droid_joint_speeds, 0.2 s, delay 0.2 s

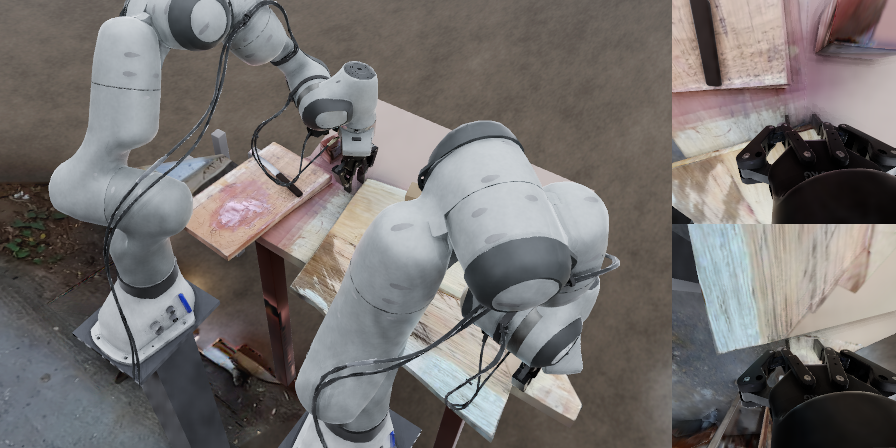R joints 96 -12 -141 -160 -35 167 87, 286 -470 19, 0 -1 -100, 99 -14 0, 46. L joints 20 33 -33 -123 35 147 63, 535 107 19, 0 1 -100, 98 -19 0, 43. Camera -403 -485 1149, 54 37 -76, 57 -82 0

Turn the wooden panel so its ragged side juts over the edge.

[-0.02, 0.04, 0.03, -0.07, 0.04, 0.03, 0.04, 0.48, -0.02, 0.03, 0.00, 0.05, -0.02, -0.03, 0.03, 0.50]
